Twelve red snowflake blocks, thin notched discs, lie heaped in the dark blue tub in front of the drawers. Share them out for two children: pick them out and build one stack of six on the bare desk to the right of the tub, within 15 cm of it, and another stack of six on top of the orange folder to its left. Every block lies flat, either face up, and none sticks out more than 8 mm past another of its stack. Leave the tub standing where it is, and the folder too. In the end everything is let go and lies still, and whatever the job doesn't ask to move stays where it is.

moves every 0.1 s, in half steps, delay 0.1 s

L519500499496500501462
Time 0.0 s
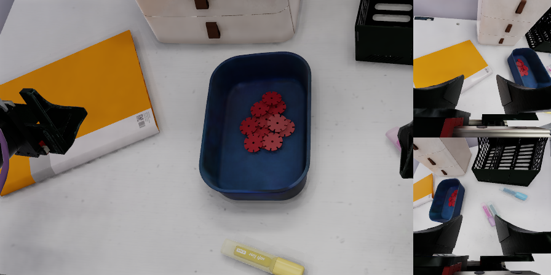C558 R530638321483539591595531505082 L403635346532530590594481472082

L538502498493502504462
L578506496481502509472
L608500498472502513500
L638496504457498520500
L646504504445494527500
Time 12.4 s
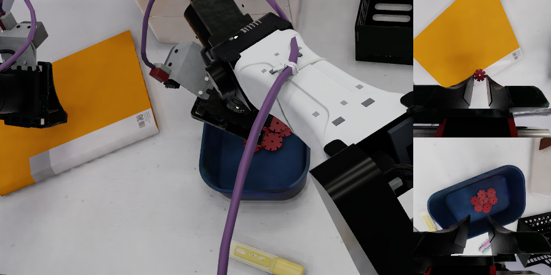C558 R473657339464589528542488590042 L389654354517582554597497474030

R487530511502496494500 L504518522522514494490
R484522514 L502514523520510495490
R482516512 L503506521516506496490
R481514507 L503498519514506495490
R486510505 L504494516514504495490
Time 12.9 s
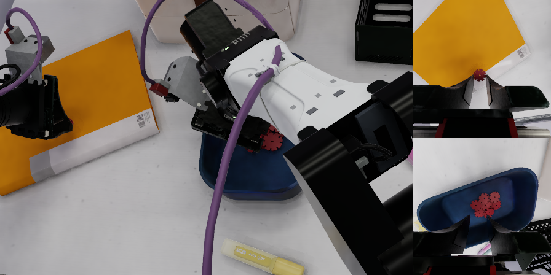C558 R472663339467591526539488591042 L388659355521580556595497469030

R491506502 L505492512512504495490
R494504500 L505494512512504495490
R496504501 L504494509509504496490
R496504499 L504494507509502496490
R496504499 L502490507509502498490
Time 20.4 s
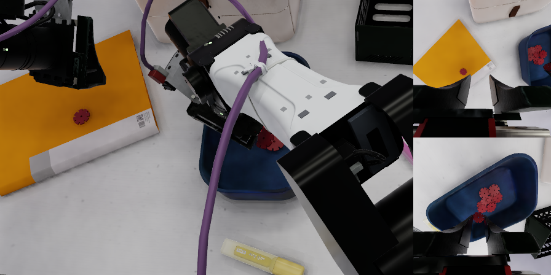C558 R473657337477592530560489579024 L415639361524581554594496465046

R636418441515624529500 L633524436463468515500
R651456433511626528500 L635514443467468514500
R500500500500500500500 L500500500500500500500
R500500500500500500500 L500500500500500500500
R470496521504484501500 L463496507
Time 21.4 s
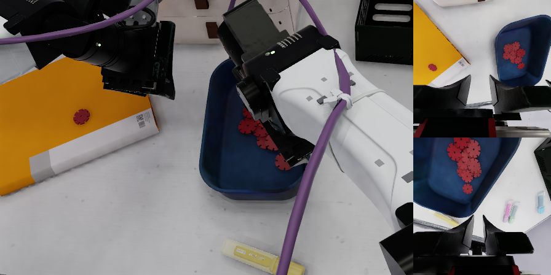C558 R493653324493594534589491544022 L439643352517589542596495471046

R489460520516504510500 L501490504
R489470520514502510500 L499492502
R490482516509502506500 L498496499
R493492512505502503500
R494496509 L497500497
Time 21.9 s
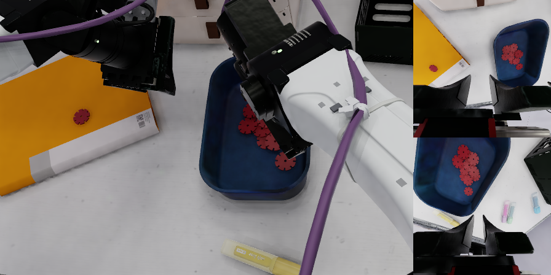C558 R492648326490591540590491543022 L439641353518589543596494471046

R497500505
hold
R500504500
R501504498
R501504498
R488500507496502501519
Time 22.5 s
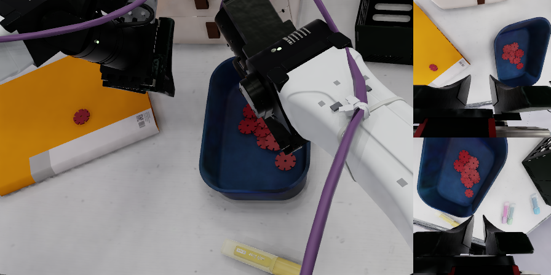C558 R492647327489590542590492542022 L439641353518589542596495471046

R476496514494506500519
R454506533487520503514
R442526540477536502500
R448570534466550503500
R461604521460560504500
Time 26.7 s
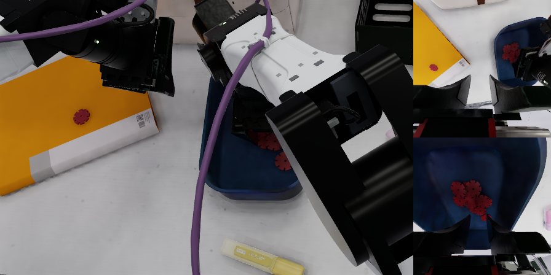C558 R477670340500597523599503488041 L439641353518589542596495471046

R507522512502506499500
R507518512502506499500
R507516512502506499500
R507514512502506499500
R507514512502506499500
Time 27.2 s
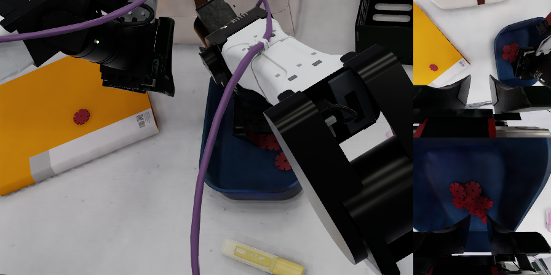C558 R477671340500597523599503487041 L439641353518589542596495471046

R508514510501506498500
R508510508
R505506505
R505504503
R503504503
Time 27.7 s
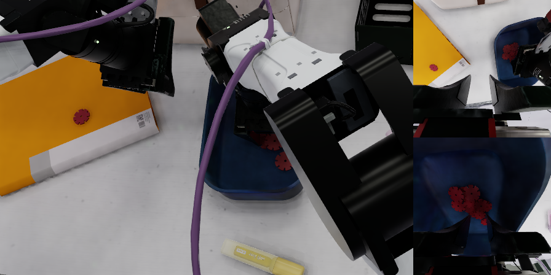C558 R478672341500597523599503485041 L439641353518589542596495471046

R503504503
R503504503
R503504503
R503504503
R503502503
R503502503
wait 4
R502502499501500498481
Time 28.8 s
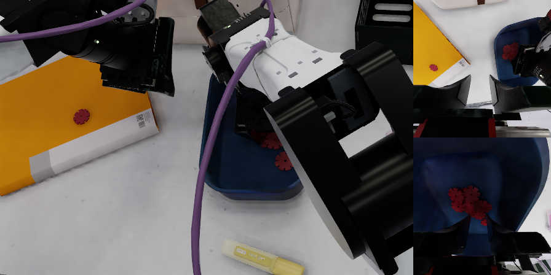C558 R478672341500597523599503484041 L439641353518589542596495471046

R502502499501500498481
R502502499499500498486
R503502495499498498493
R503502495499498498493
R503502495499500498493
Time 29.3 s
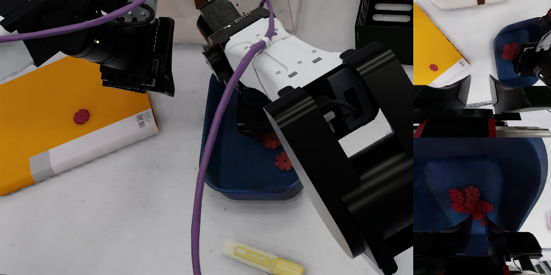C558 R478672342500597524599504484030 L439641353518589542596495471046

R503502495
R503502495
R503502495
R503502495
R503502495
R503502495
R503502495
R503502497
R503502497
R501502496
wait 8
R501500498
R501496498
R501490498
R501484498
R501468498
R501452498
R500414500
R491378504
R488336505503502511490
R494312498503502513490
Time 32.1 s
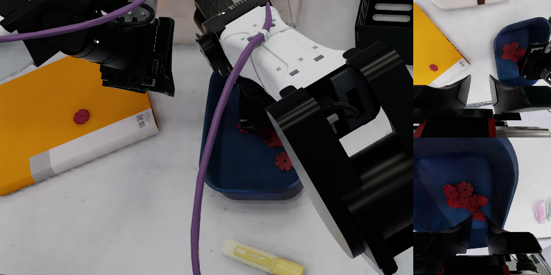C558 R481666341507597522599496483030 L439641353518589542596495471046

R539342461501504513490
R580378424499504512490
R615420396497504512490
R621434398502504515490
R608450415509500519490 L506500502500504500494
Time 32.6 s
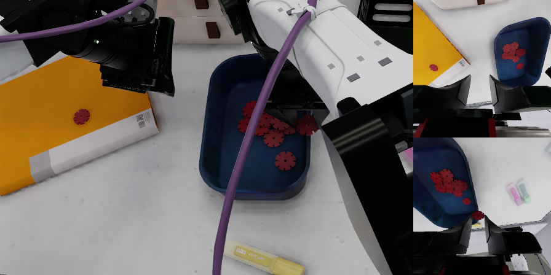C558 R497650332512598516597492477030 L439641353518589542596495471046

R597466424513496520490 L512500501500506500494
R550508451515490523490 L526502503502518501495
R507546475517486523490 L539506502499526502500
R474564505519484524490 L553514502499542504500
R462568525521486522490 L562524502497554505500
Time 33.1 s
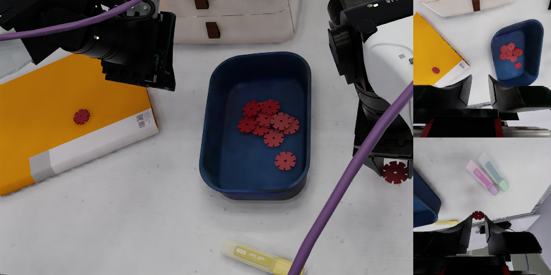C558 R519653315514598511596489473030 L441639354520588544594495467041

R461544544525492523490 L565542497492566508500
R464532550525496523490 L566548493492574508500
R467518545521496522490 L565548490492580508500
R468508541519498522490 L564548486492586508500
R468494535517496521490 L562552485491590510500
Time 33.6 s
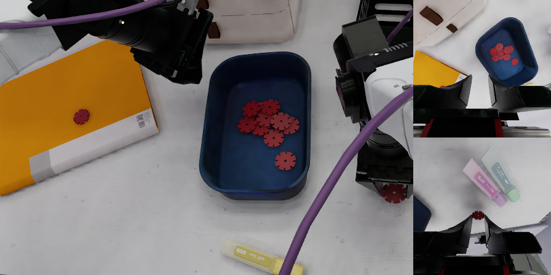C558 R519668313513598513596491475030 L453639358534586537575499433041

R468486533515496521490 L558560483491592510500
R468482529513496520490 L551572479489592510500
R466482526511496520490 L543580472487590511500
R467482524511496520490 L536584472487588509500
R467480522511496522490 L532586471487584509500
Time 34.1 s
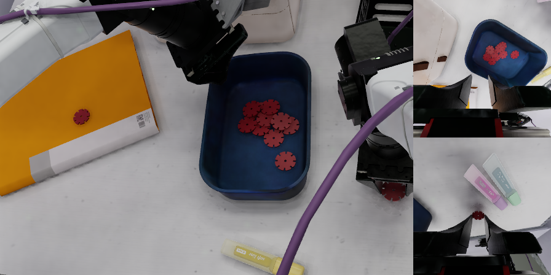C558 R519669315512598515596492475030 L464644361544588519534503406041

R469480523511496520490 L527588470488578507500
R474480518510496517490 L524588473488572507500
R479480515510498511490 L517586474486560505500
R486480515508498508490 L515584475486548505500
R493484512507500504490 L512578472484532504500
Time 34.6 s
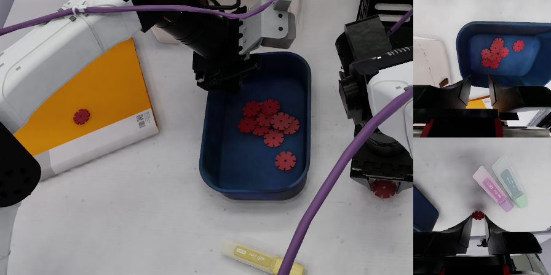C558 R516669316505598518597499476030 L469654362545590502494505400041

R495490509 L511570474483522502500
L514560473484514500500
L515556473484510500500
L516550471485508500500
L517552469485508500500
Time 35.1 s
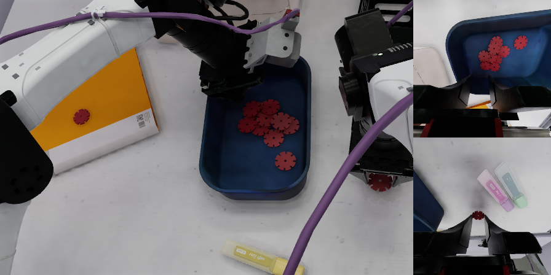C558 R515667318503598521597502476030 L470659362543590498485505401041

L512550470484506500500
L507550473483506502500
L501550473483504502500
L499550473482504504500
L499550473482504504500
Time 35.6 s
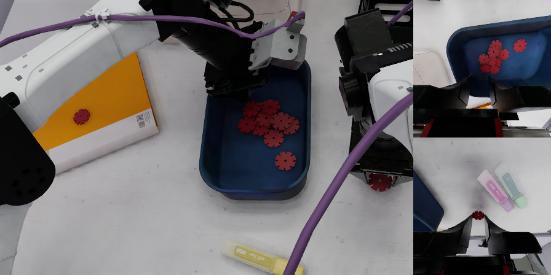C558 R515667318503598521597502476030 L472659361544590498484506402041

L499550473481504503500
L497548474482504504500
L496536478487504503500
L494518484491502502500
L498500493
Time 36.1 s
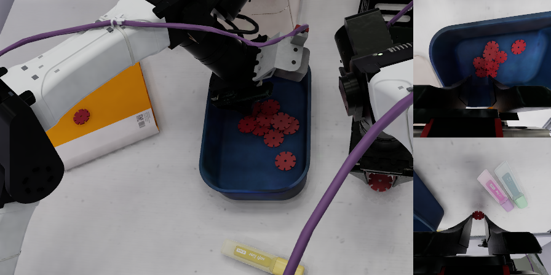C558 R515667318503598521597502476030 L472666358543590491482499402041

L501494498
L500494500
L498494501
L498494501
L499494502
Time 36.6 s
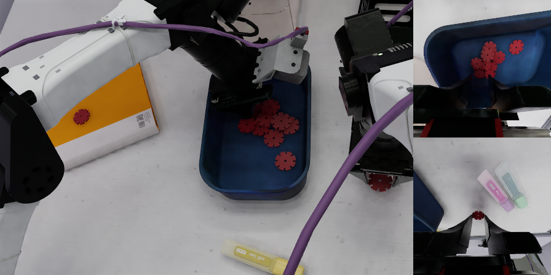C558 R515667318503598521597502476030 L472667358543589490482497402041

L499494502
L499494502
L501494504
L501494504
R503506505502500499490 L498494508499498502500
R505514512505500497490 L497494512497498505500
R506520518509500496490 L496496514494498507500
R508524523512500495490 L494508513491498510500
R508526515508498494490 L485528502491498512500
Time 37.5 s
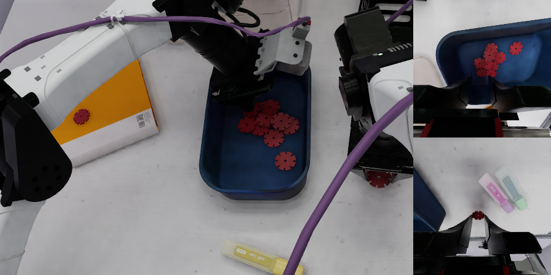C558 R515667320503597524597503476030 L474664359544589490482498402041

R509526505 L485536496491498510500
R508528500 L483534493494498509500
R509534496 L486534498497498505500
R508538494 L489530501
R508538492 L492526506
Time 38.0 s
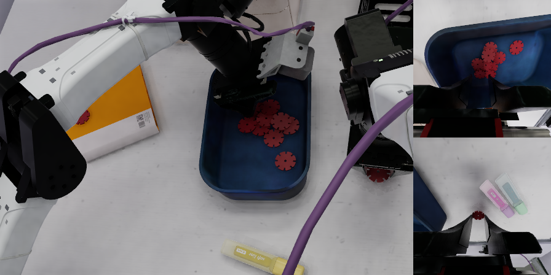C558 R515668322504596528597503476030 L473667358540591486482493402041

R506534491 L499512510
R508530494 L499508510
R508526494 L497506510
R508524494 L495506509
R508522492 L497502510
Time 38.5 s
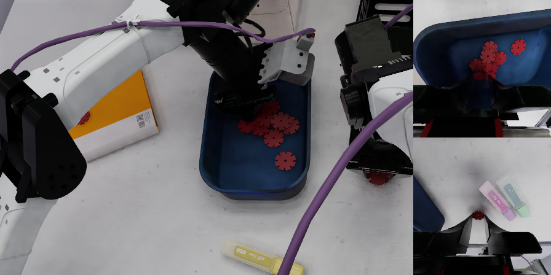C558 R515671322504596528597503476030 L472670358539591485482492402041

R509520490495498497490 L497502510
R506518491 L498504508
R503510495 L497504505
R502504499 L497502505
L497502505
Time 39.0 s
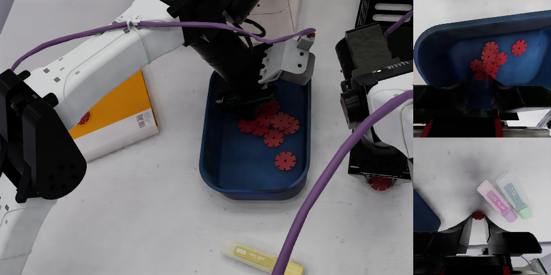C558 R516674321505597525597501476030 L472670358540591486482492402041

L497502505
L497502505
L497502505
L497502505
L497502505
L497502503
hold
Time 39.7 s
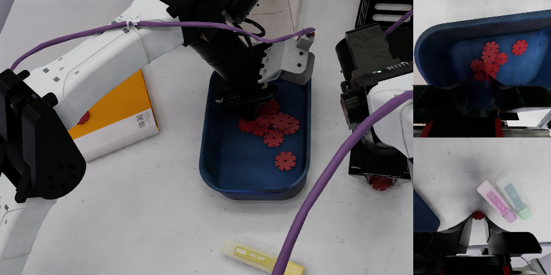C558 R516674321505597526597501477030 L472670358540591486482493402041

hold
hold
hold
R500498500500502500514 L498502501499500502482
R500496500500502500511 L498502501499500502482
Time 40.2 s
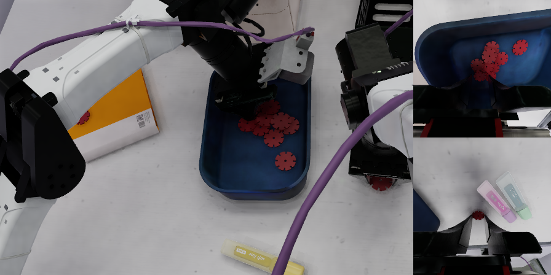C558 R516674321505597526597501477031 L472670358540591486482493402038

R500490500500502500509 L498502501499500502486
R500484500 L499502502499500502493
R500484500 L499498502499500502493
R499486502 L499496502499500502493
R499484504 L501490498
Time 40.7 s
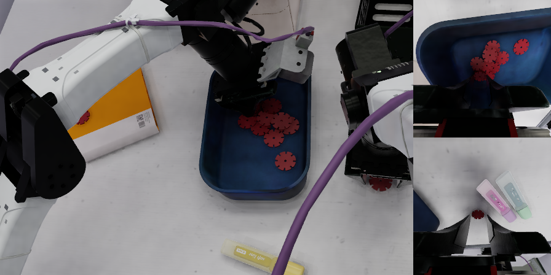C558 R516674321505597525597501477041 L472670359539591487483493402030

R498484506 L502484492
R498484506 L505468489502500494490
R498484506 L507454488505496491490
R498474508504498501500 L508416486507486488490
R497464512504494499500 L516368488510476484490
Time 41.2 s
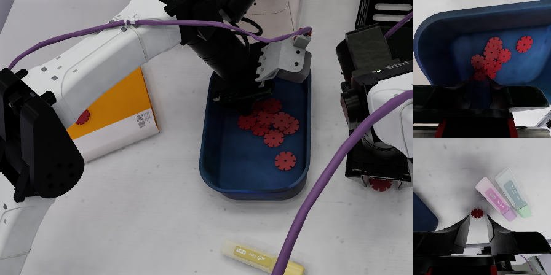C558 R516673320505597523597500477041 L470670359538592488484494401030

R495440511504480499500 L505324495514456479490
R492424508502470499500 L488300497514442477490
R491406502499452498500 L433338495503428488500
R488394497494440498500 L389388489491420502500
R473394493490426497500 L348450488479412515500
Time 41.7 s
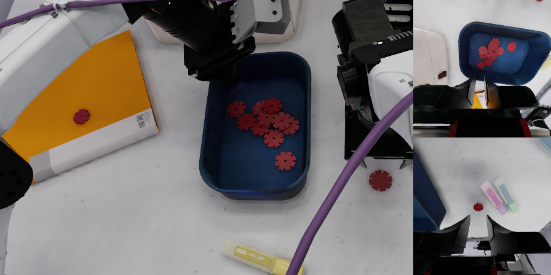C558 R516661323504596527599499488041 L465644359544589507511502401020

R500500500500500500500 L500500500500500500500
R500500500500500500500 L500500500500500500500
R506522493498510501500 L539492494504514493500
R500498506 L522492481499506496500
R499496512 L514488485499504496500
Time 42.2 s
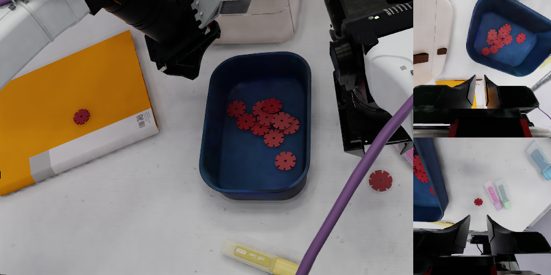C558 R515654323502596527600498500041 L454642361538591512529501404020

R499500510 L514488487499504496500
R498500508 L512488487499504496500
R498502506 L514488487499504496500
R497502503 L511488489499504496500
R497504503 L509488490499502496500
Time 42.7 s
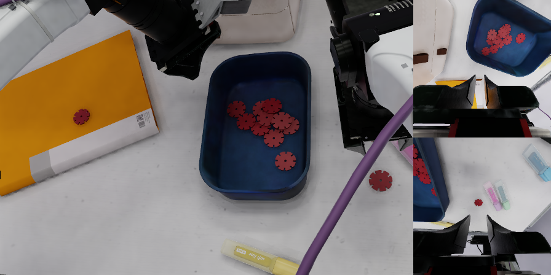C558 R515653324502596528600498500041 L454642361538591512529501404020

R497502503 L520488489500498494523
R499502504 L531488485500494494523
R499504504 L554490483502474492517
R499504502 L572492486503454490500
L586504496507422489500
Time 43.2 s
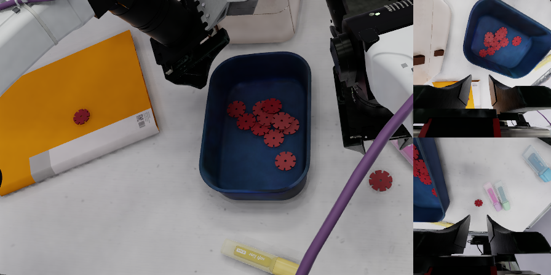C558 R515653324502596528600498500041 L457642359539591513532499405042

L590516505509398490500
L580542517511378489500
L569570522511366489500
L550588528509372490500
L534600528508382492500
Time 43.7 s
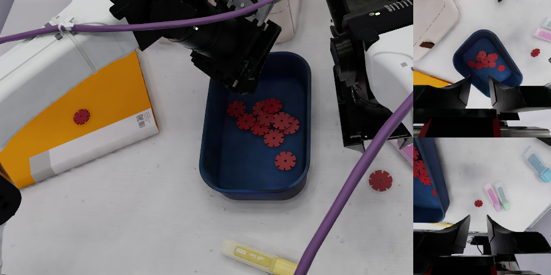C558 R515654325502596528600498500041 L472645353531589535576499435042

L519596530508408494500
L511584530509428496500
L508566523509454498500
L509556519510470501500
L510548511508482502500
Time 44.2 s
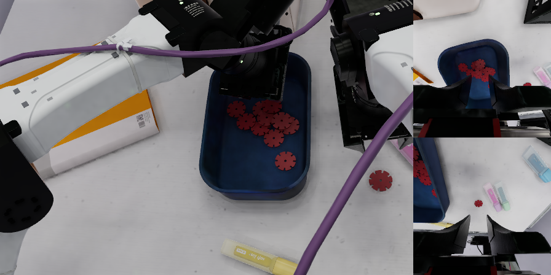C558 R515654325502596528600498500041 L476658354515587546597497474042

L509546506507488504500
L505540505505492505500
L500536508505492505500
L498534508504494507500
L497532510504494507500
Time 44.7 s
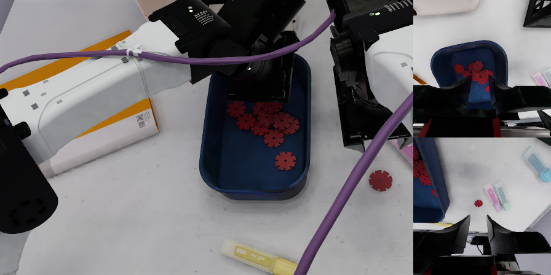C558 R515654325502596528600498500041 L478660354515587547597496477042

L495532509504494507500
L495532509504494507500
L498526508505494505500
L499516504503496503500
L499506502
hold
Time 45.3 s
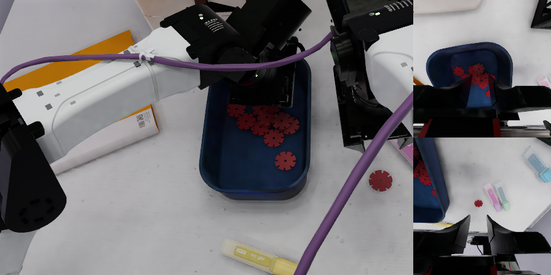C558 R515654325502596528600498500041 L478664355511586549598499479042

hold
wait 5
L499502512499500504500
L498506522500498508500
L498510522500500508500
L495514517500500508500
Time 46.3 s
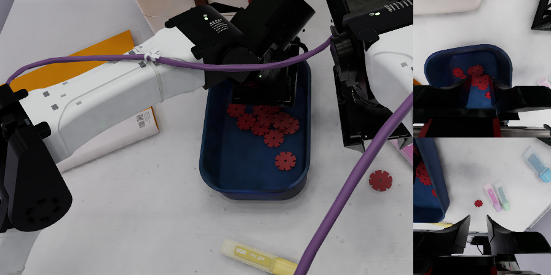C558 R515654325502596528600498500041 L479665356510586550598500480042

L490510508500500506500
L492504508
L494502509
L494504509
L494502509
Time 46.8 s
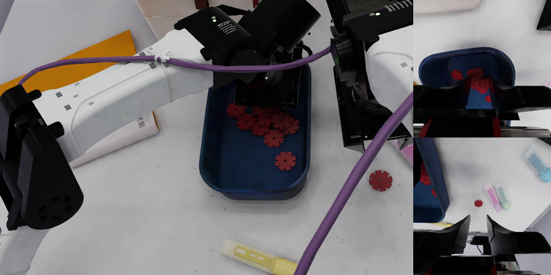C558 R515654324502596528600498500041 L479668356508587549598502480042

L495500509
L495500509
L496500507
L496500507
L497500505
L499500504
L499500504
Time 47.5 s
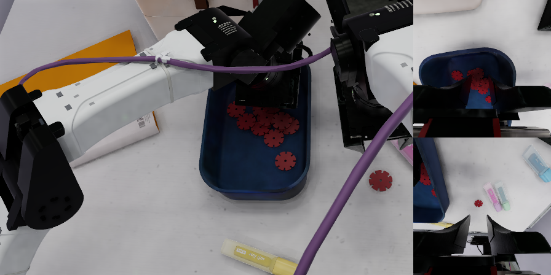C558 R515654324502596528600498500041 L479668357508586550598502480042

hold
hold
L498502501498500501500
L497502503497500503500
hold
